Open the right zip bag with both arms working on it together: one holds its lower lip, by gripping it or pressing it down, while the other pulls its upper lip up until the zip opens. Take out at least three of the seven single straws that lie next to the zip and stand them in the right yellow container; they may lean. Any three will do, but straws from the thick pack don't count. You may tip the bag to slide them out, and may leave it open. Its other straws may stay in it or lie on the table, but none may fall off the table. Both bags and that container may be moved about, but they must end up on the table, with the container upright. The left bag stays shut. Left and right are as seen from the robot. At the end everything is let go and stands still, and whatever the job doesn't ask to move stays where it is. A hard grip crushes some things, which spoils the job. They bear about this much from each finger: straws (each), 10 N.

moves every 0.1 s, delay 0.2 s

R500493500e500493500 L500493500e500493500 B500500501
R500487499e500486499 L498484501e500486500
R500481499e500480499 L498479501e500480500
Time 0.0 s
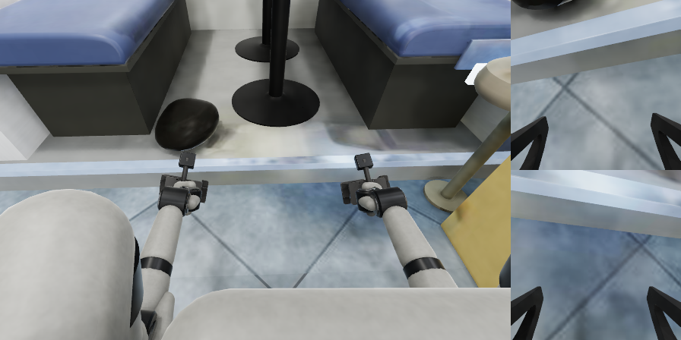C547 R579660380513567574597478503089e569604263 L439658381486566574597523498089e449604264

R501479500e500478500 L498477500e500478500
R501478500e500478500 L498476500e500478500
R500478500e500478500 L499477500e500478500
R500478499e500478500 L499478500e500478500
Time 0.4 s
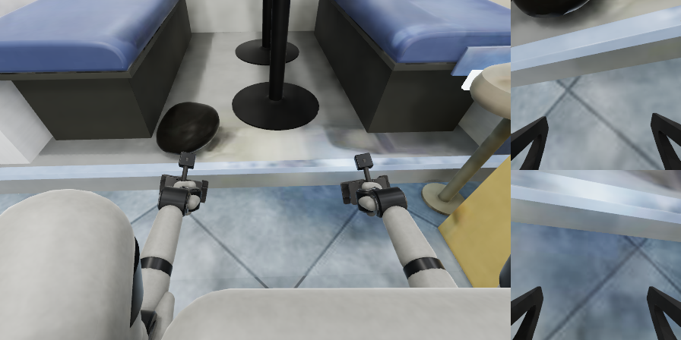C547 R579660380513567574597478503089e569605263 L439658381486566574597523498089e449605264

R500478499e500478499 L499477500e500477500
R500478499e500477500 L499477500e500477500
R500478500e500477500 L498477500e500477500
R500478500e500478500 L498476500e500478500
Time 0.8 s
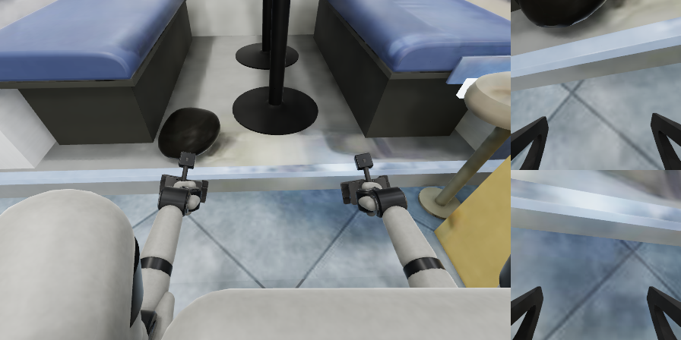C547 R579660380513567574597478503089e569605263 L439658381486566574597523498089e449605264

R501478500e500478500 L499477500e500478500
R501478500e500478500 L499477500e500478500
R500478500e500478500 L498477500e500477500
R500478500e500478500 L498477500e500477500
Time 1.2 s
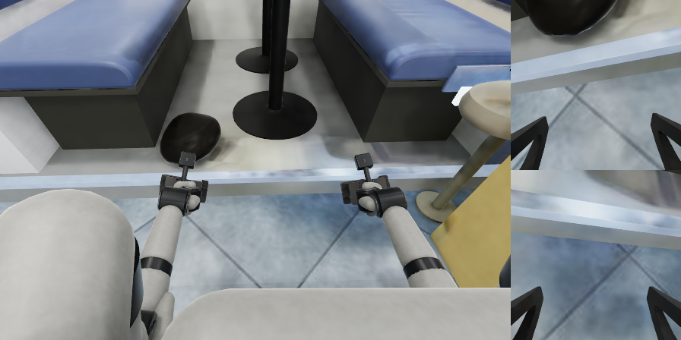C547 R579660380513567574597478503089e569605263 L439658381486566574597523498089e449605264

R500478499e500478499 L499477500e500477500
R500478499e500478499 L499477500e500477500
R500478500e500478500 L498477500e500477500
R500478500e500477500 L498477500e500478500
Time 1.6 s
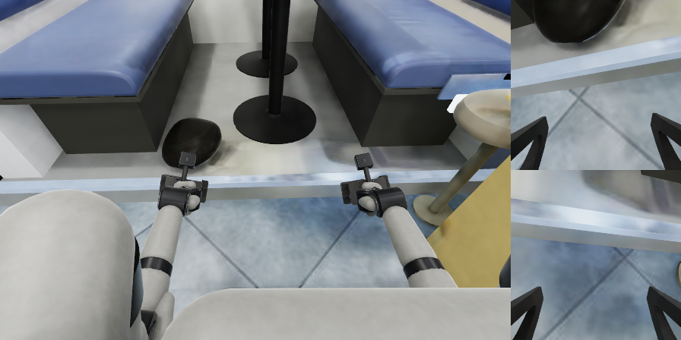C547 R579660380513567574597478503089e569605263 L439658381486566574597523498089e449605264

R500477500e500478500 L498477500e500478500
R501478499e500478499 L499477500e500477500
R501478499e500478499 L499477500e500477500
R500478500e500477500 L500477500e500477500
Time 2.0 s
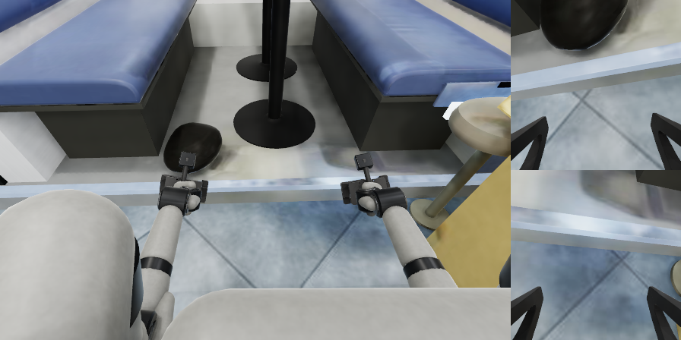C547 R579660380513567574597478503089e569605263 L439658381486566574597523498089e449605264

R500478500e500477500 L500477500e500478500
R500478500e500478500 L499477500e500478500
R500478499e500478499 L499477500e500478500
R500478499e500478499 L499478500e500478500
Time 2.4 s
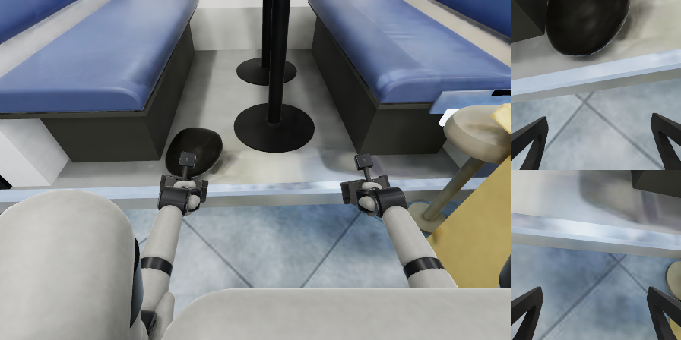C547 R579660380513567574597478503089e569605263 L439658381486566574597523498089e449605264

R501478500e500477500 L499477500e500477500
R501478500e500477500 L499477500e500477500
R500478500e500477500 L499477500e500477500
R500478500e500478500 L499477500e500478500
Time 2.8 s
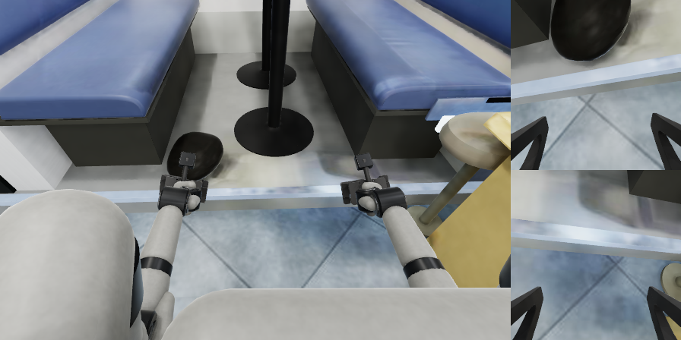C547 R579660380513567574597478503089e569605263 L439658381486566574597523498089e449605264

R500478499e500478499 L500477500e500478500
R500478499e500478499 L500478500e500478500
R500478499e500478500 L500478500e500477500
R501478500e500477500 L500477500e500477500
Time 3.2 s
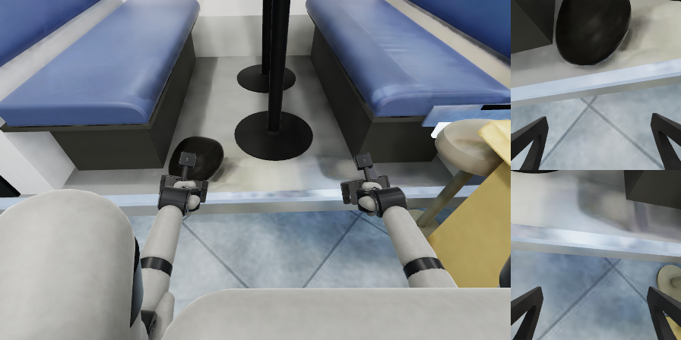C547 R579660380513567574597478503089e569605263 L439658381486566574597523498089e449605264

R501478500e500477500 L500477500e500477500
R500478500e500478500 L500477500e500478500
R500477500e500478500 L499477500e500478500
R500478500e500478500 L499478500e500478500
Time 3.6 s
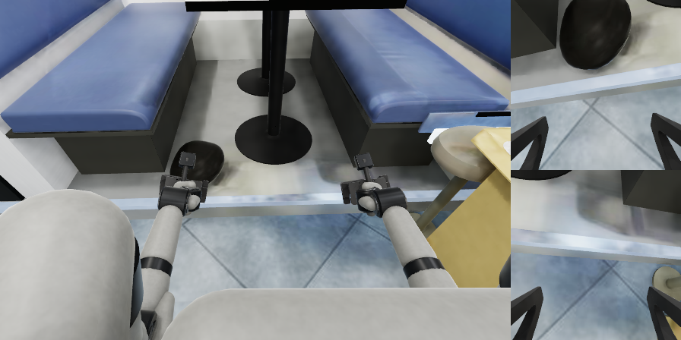C547 R579660380513567574597478503089e569605263 L439658381486566574597523498089e449605264

R500478500e500477500 L500478500e500477500
R500478500e500477500 L500478500e500477500
R500478499e500478500 L500477500e500477500
R500478499e500478499 L500477500e500478500
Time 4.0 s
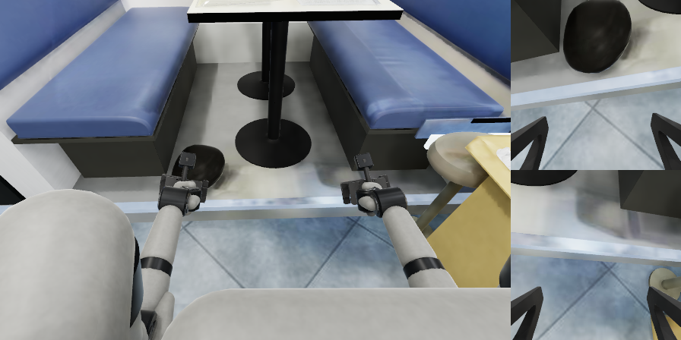C547 R579660380513567574597478503089e569605263 L439658381486566574597523498089e449605264

R500478500e500478500 L500477500e500478500
R501478500e500477500 L500478500e500478500
R500478500e500477500 L499478500e500477500
R500478500e500477500 L499477500e500477500
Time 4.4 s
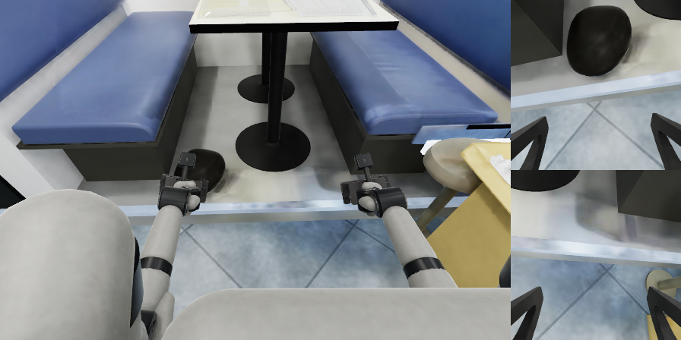C547 R579660380513567574597478503089e569605263 L439658381486566574597523498089e449605264

R500478500e500478500 L500477500e500477500
R500478499e500478499 L500477500e500478500
R500478499e500478499 L500477500e500478500
R500478500e500478500 L500478500e500478500
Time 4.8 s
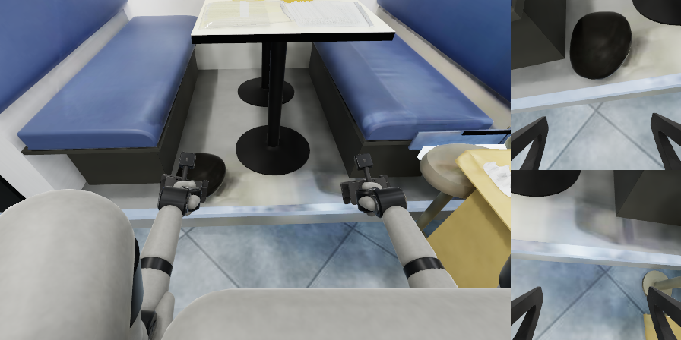C547 R579660380513567574597478503089e569605263 L439658381486566574597523498089e449605264

R501478500e500477500 L500478500e500477500
R500478500e500477500 L499477500e500477500
R500477500e500477500 L499477500e500477500
R500478500e500478500 L500477500e500478500
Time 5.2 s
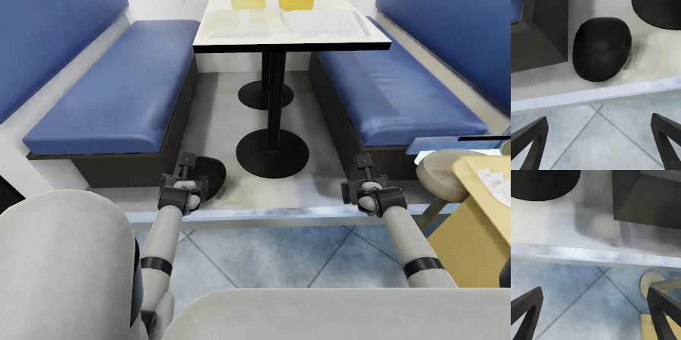C547 R579660380513567574597478503089e569605263 L439658381486566574597523498089e449605264

R500478499e500478500 L500477500e500478500
R500478499e500478500 L500478500e500478500
R500484500e500483500 L500484500e500483500
R500491500e500490500 L500491500e500490500
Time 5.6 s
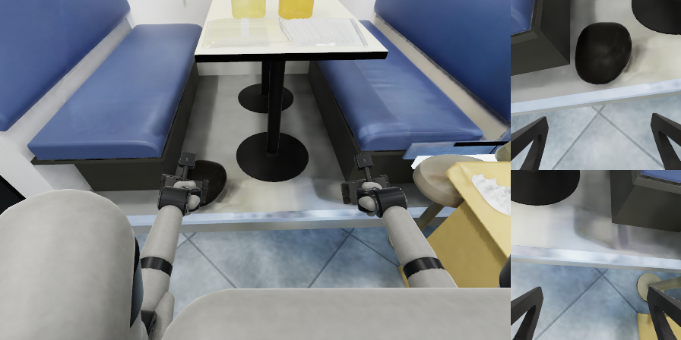C547 R579660380513567574597478503089e569606263 L439658381486566574597523498089e449606264

R501496500e500496500 L499496500e500496500
Re500497500 L498497500e500497500
Re500498500 L499498500e500497500
Re500498500 L500498500e500498500
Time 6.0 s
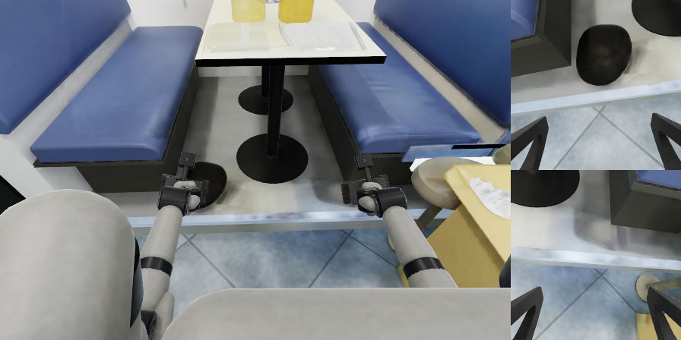C547 R579660380513567574597478503089e569604263 L438658381486566574597523498089e449604264

L499498500
L499498500
L500498500
L500498500
L499498500
hold
R500492500e500492500 L500492500e500492500
R500485500e500485500 L500485500e500485500
R500480500e500479500 L500479500e500479500
R500478500e500478500 L500477500e500477500
R500478500e500477500 L500477500e500477500
R500478500e500478500 L500477500e500478500
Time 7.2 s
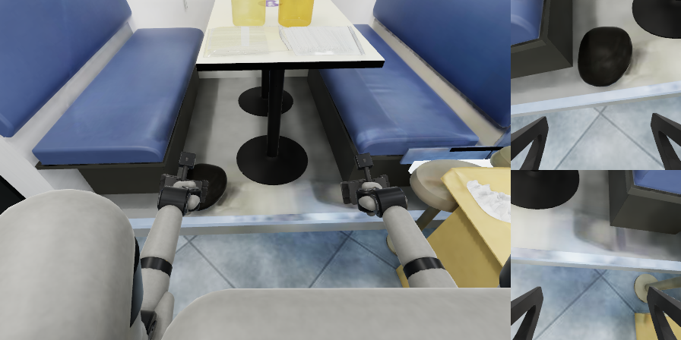C547 R579660380513567573597478503089e569605263 L438658381485566574597523499089e449605264

R500478500e500478500 L500478500e500478500
R500478500e500478500 L500478500e500478500
R500478500e500477500 L500478500e500477500
R500477500e500477500 L500478500e500477500
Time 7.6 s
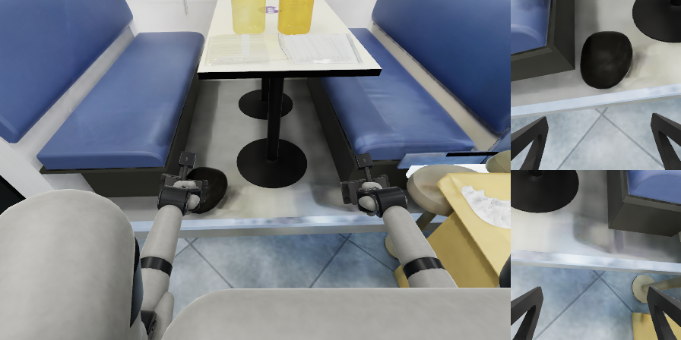C547 R579660380513567573597478503089e569605263 L438658381485566574597523499089e449605264

R500478500e500477500 L499478500e500477500
R500478500e500478500 L499478500e500477500
R500478500e500478500 L500478500e500478500
R500478500e500478500 L501479500e500478500
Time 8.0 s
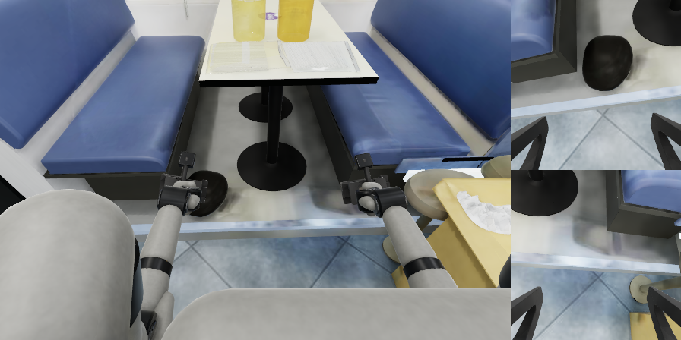C547 R579660380513567574597478503089e569605263 L438658381485566574597523499089e449605264

R500478500e500477500 L501479500e500477500
R500478500e500477500 L500478500e500477500
R500478499e500477500 L499477500e500477500
R500478499e500478500 L499478500e500477500
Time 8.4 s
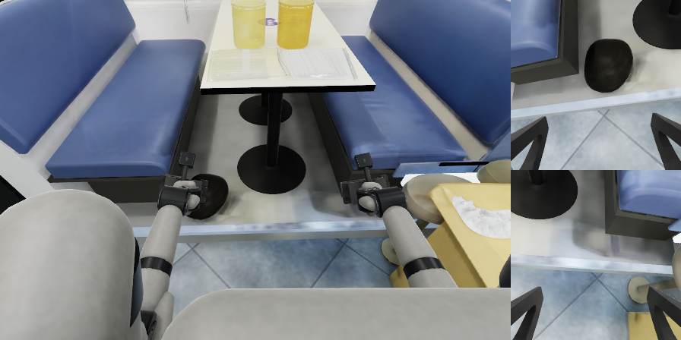C547 R579660380513567574597478503089e569605263 L438658381485565574597523499089e449605264

R500478500e500478500 L500479500e500478500
R500478500e500478500 L501479500e500478500
R500478500e500478500 L501478500e500478500
R500478500e500477500 L500478500e500477500
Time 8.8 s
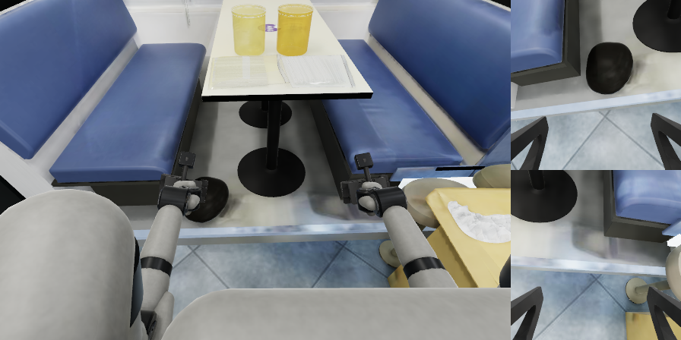C547 R579660380513566574597478503089e569605263 L438658381485565574597523499089e449605264

R500477500e500477500 L500478500e500477500
R500478500e500477500 L500478500e500477500
R500478500e500478500 L500478500e500478500
R500478500e500478500 L500479500e500478500
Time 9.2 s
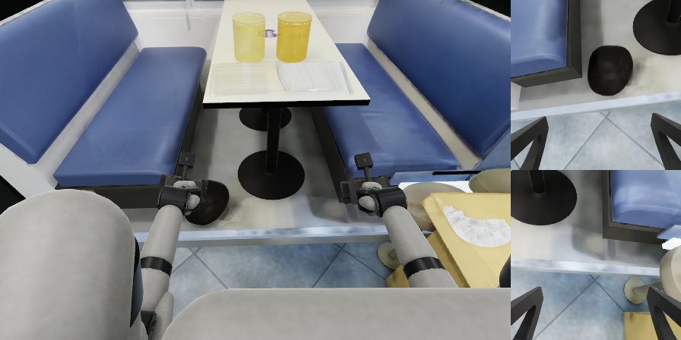C547 R579660380513566574597478503089e569605263 L438658381485565574597523499089e449605264

R500478500e500478500 L500478500e500477500
R500478500e500477500 L500478500e500477500
R500478500e500477500 L500478500e500477500
R500478500e500477500 L500478500e500477500
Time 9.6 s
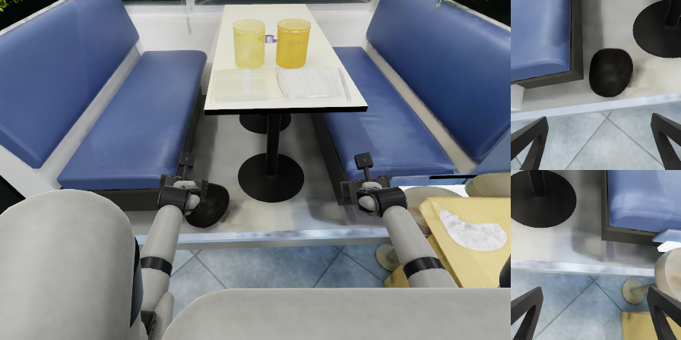C547 R579660380513566574597478503089e569605263 L438658381485565574597523499089e449605264

R500479499e500478500 L500479500e500478500
R500479499e500478500 L500479500e500478500
R500479500e500479500 L500479500e500479500
R500486500e500485500 L501485500e500485500
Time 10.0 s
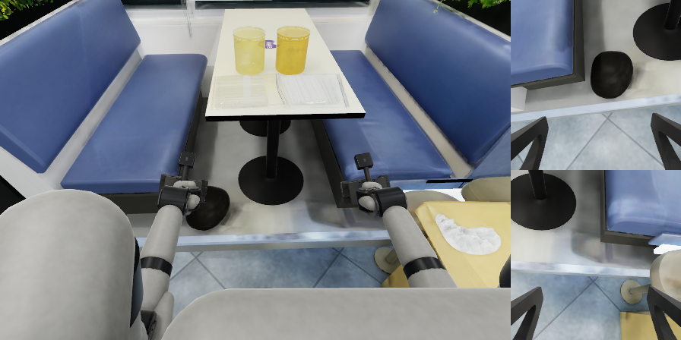C547 R579660380513567574597478503089e569605263 L438658381485565574597523499089e449605264

R500493500e500492500 L501492500e500492500
R500497500e500497500 L500497500e500497500
Re500498500 Le500498500
Re500498500 Le500498500
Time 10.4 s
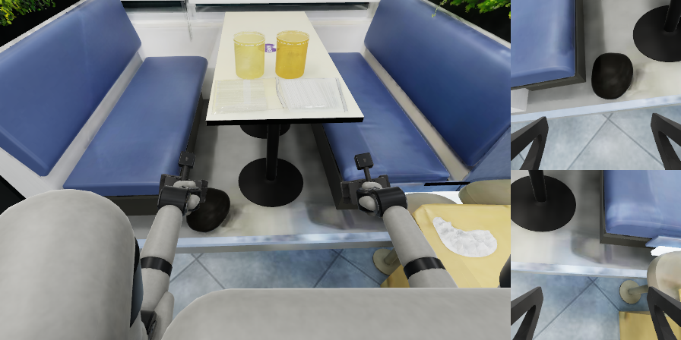C547 R579660380512567574598478503089e569605263 L438658381485566574597523499089e449605264

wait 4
R500499500500500500460 L512490498500501498460
R500499500500500500460 L524481496500502495460
R500498500500500500460 L530476497501503494460
R500498500500500500460 L530478496500503494464
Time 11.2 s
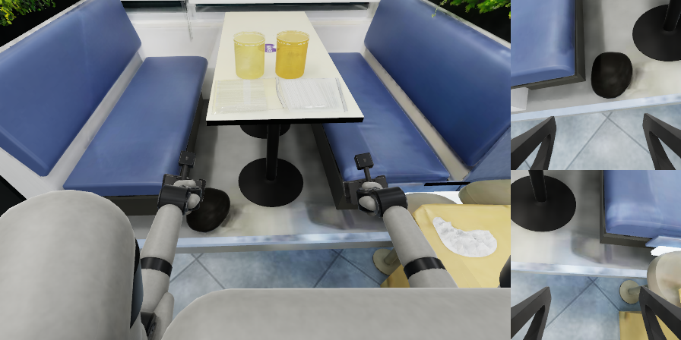C547 R579660380512567574598478503047e569605263 L443653381489566574598520497047e449605263

R500499500500500500461 L530479494499502494480
R500499500500500500477 L530478495500502494493e515505495
L532477496501503493500e518505496
Re494501499 L533478495500503493500
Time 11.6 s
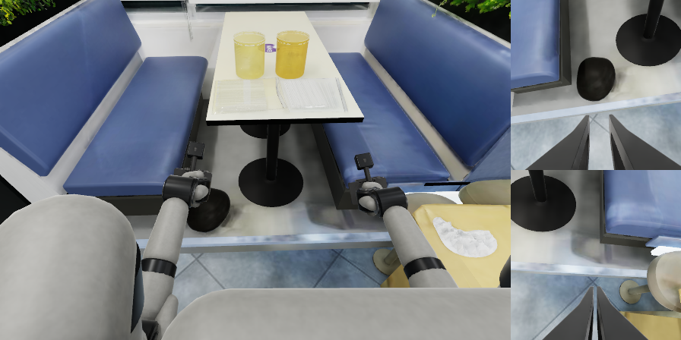C547 R579660380512567574598478503000e569605263 L452645379495567574599514494017e451607261

Re494501499 L531478495500502493500
L532476496500502493500
L531476495500502493500
L532476496500503493500
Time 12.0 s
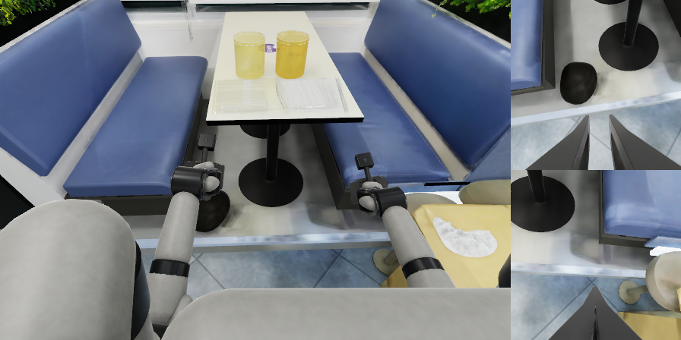C547 R579660380513566574597478503000e568605263 L464637377503567574599506491017e456608260

L530476496501502494500
L531475496501502494500e520500503
L532474496501503493500
R501498500 L531475496500503493500
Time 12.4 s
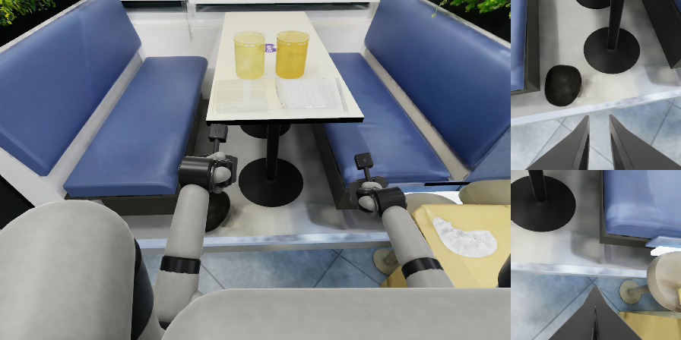C547 R578660380513566574597478503000e568605263 L476628375511567574599498487017e461608261

R501498500 L530476496500502493500
L528475498501502494500
L518482499501501496500
L514485499500501496500
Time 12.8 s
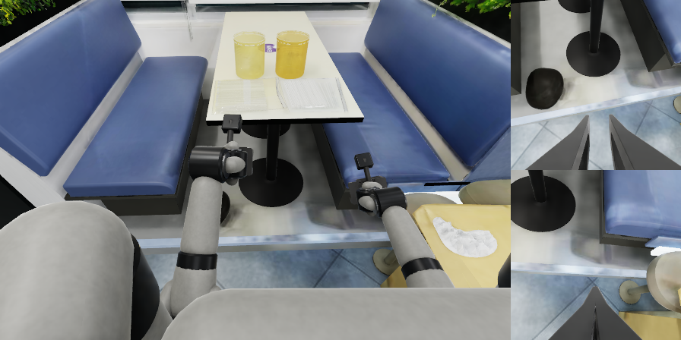C547 R579660380513566574597478503000e568605263 L488620373519566573598490483017e467608263

L514485499500501496500
L517483500501501496500
L514484501501501497500
L510486501
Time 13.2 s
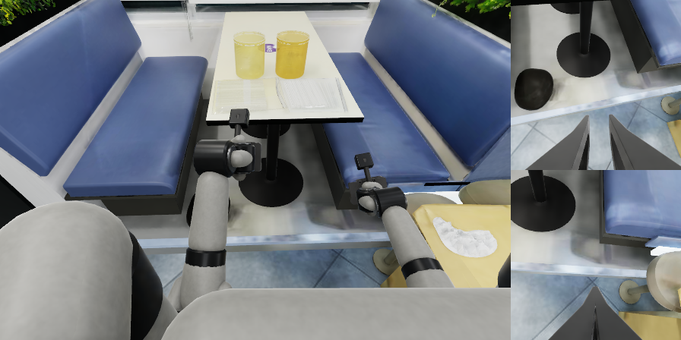C547 R579660380513566574597478503000e567605263 L492617372522566572598486483017e470608264

Re495500500 L508487501502501498500e511498502
Re495500500 L509488500e512498501
R498499500 L508491499501500497500
L508494499
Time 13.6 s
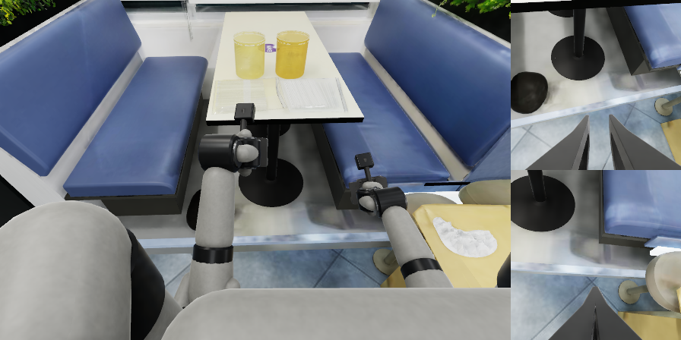C547 R579660380513566574597478503000e567606263 L495613372524564573597485481017e473608265

L507493499
L505493500
L501495500
L500496500
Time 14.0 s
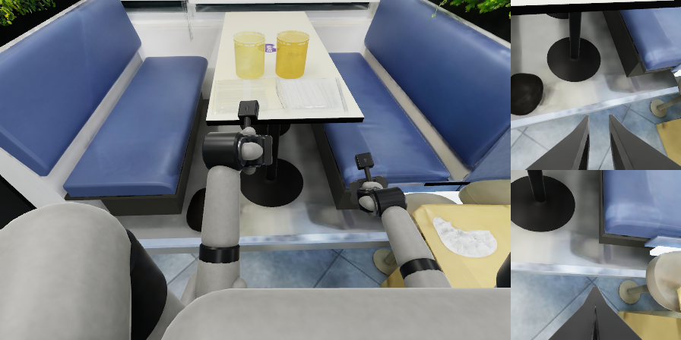C547 R579660380513566574597478503000e566606263 L498612372526564572597483480017e475608265

L500496500
L500497500
L500497500
L500497500
L500498500
hold
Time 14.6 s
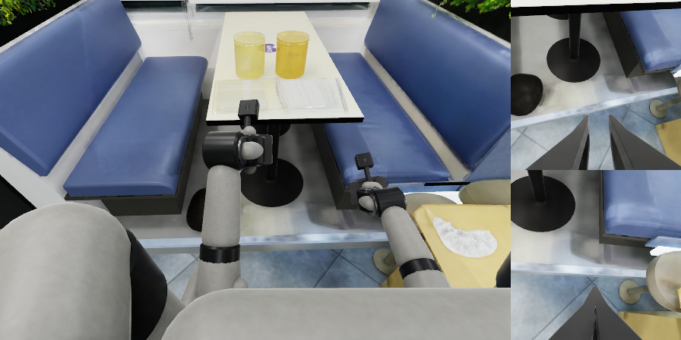C547 R579660380513566574597478503000e566606263 L498611372526564573597483481017e476608265

R499499501e501498501
R495497503500499502500e502497503
R490496506500499504500e503496505
R483494509500498507500e505494508
R480491511500497508500e508492511
R479490511499497509500e510490512
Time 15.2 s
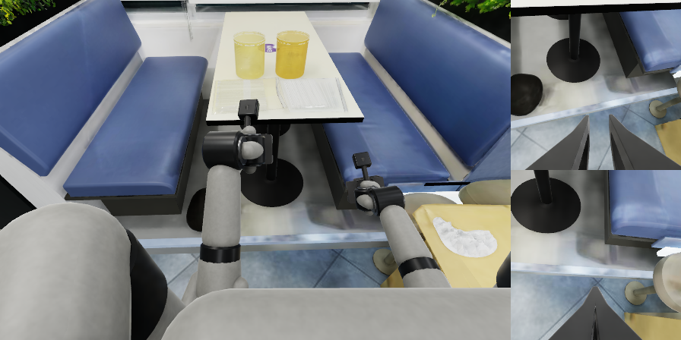C547 R574659381507567574599484505000e567605264 L498611372526563573597483481017e476607265

R475489511498496510500e510488514
R473487511498496511500e511486515
R472485510497496512500e512485516
R472485507496496512500e513483517
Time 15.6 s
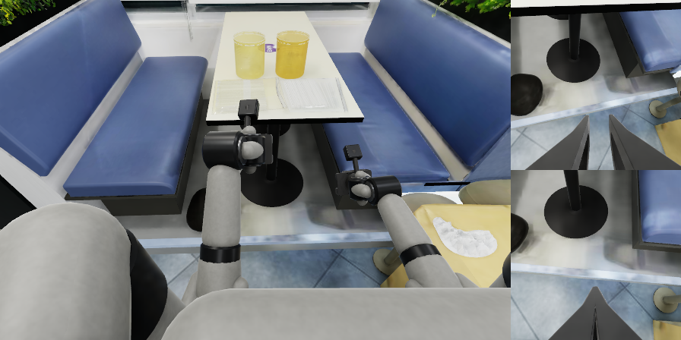C547 R561655386490568573599502512000e570601269 L498611372526563573597483481017e476607265

R472483506495496512500e513481518
R472483503494496512500e513480518
R474482501493496512500e514478518
R476481498492496512500e514477517
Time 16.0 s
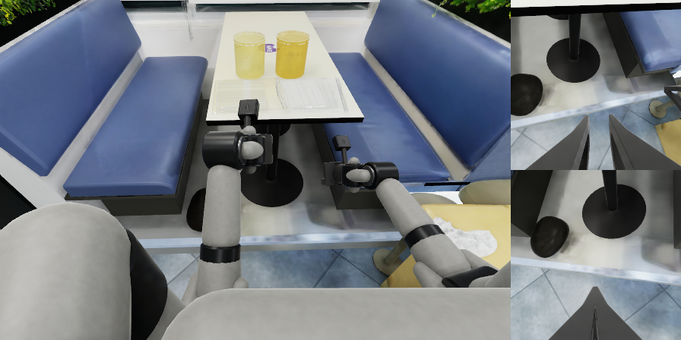C547 R546650387470569566595523519000e575595276 L498611372526563573597483481017e476607265

R480480496491496511500e514475517
R483480495491497510500e513474516
R486479494490498510500e513474515
R490479492490498510500e512474513
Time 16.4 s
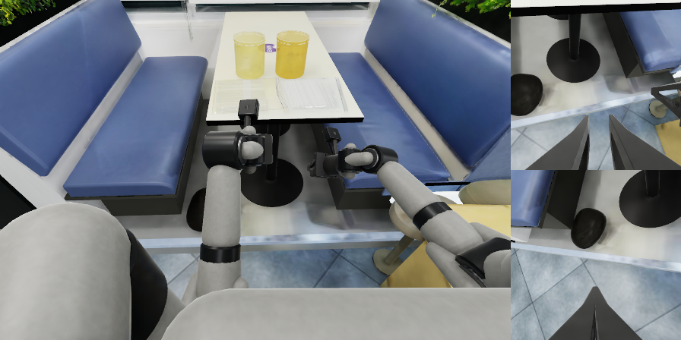C547 R533642385452568554587544522000e579587282 L498611372526563573597483481017e476607265

R494478493490499509500e512473512
R497479492489500508500e511473511
R499478493490500507500e510474510
R501477494491500506500e509475509
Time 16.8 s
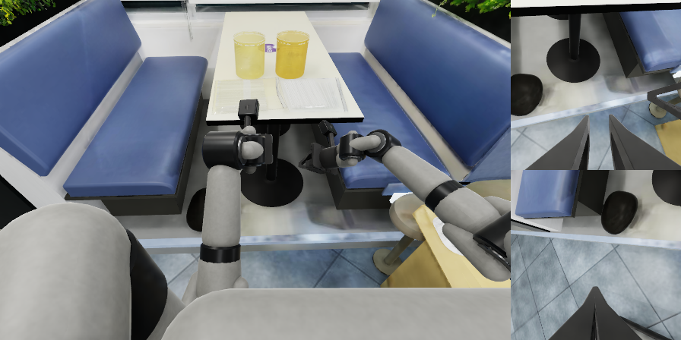C547 R526634380438566542577561517000e583578287 L498611372526563573597483481017e476607265

R504479494491501506500e508476507
R505480495491502505500e508477506
R507482497492502504500e507479505
R508482498493502504500e506481504
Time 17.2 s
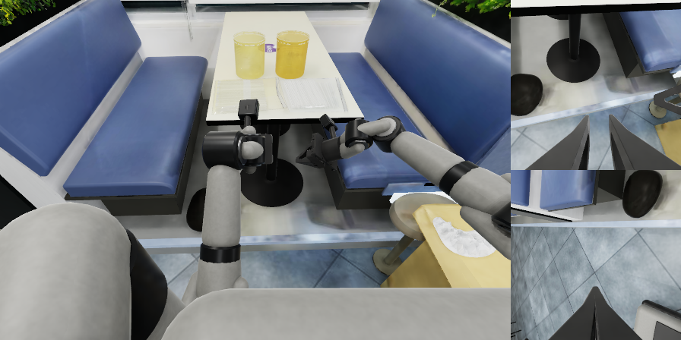C547 R523626376430563533569572509000e586570289 L498611372526563573597483481017e476607265

R508484499494502503500e505483503
R508489499495502501500e505486502
R508492500497502501500e504489501
R507495500e503492500
